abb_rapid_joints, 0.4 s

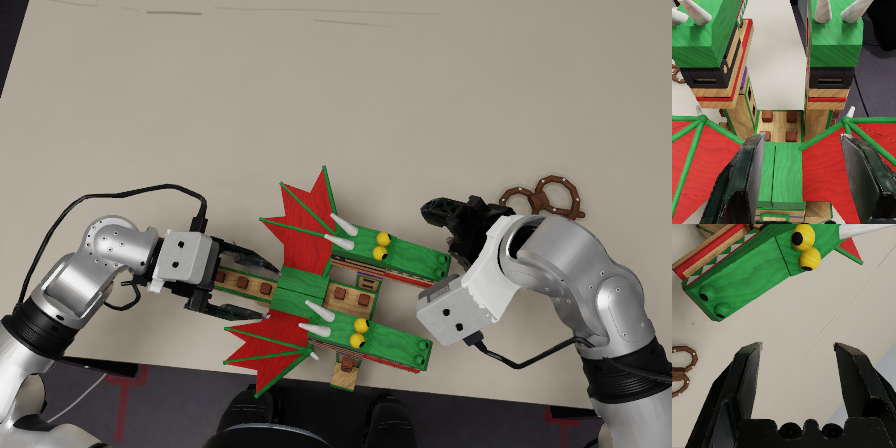R joints -116 -82 77 6 27 -24 76, 303 -119 294, 40 45 -80, 46 66 60, 44. L joints -66 80 -45 -10 -67 16 -69, 234 60 215, -12 -91 -39, -99 14 -4, 45. Camera 99 -30 919, 30 3 -95, 9 -100 0
T_ROB_R: MoveAbsJ [-116.1,-82.3,76.5,5.5,27.0,-23.5,75.6], vmax, fine, tool0;
T_ROB_R: g_MoveTo 44.2;
T_ROB_L: MoveAbsJ [-65.5,80.3,-44.5,-9.5,-67.2,15.6,-69.2], vmax, fine, tool0;
T_ROB_L: g_MoveTo 44.7;

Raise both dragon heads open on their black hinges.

T_ROB_R: MoveAbsJ [-110.8,-87.6,78.5,6.0,49.1,-8.4,78.1], vmax, fine, tool0;
T_ROB_R: g_MoveTo 44.6;
T_ROB_L: MoveAbsJ [-65.2,81.9,-42.5,-13.2,-73.1,16.9,-66.4], vmax, fine, tool0;
T_ROB_L: g_MoveTo 45.3;
